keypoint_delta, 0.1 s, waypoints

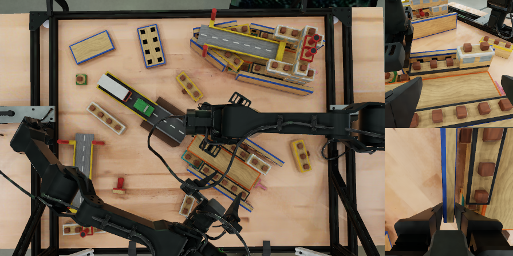R 87 800 23, 1 100 0, -55 0 -84, 15. L 88 721 -137, 62 44 65, 74 -4 -67, 79. Camera 851, 0 100 2, 100 0 0

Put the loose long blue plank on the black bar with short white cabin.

R500499501493500486509500512 L500500500503500497497500503
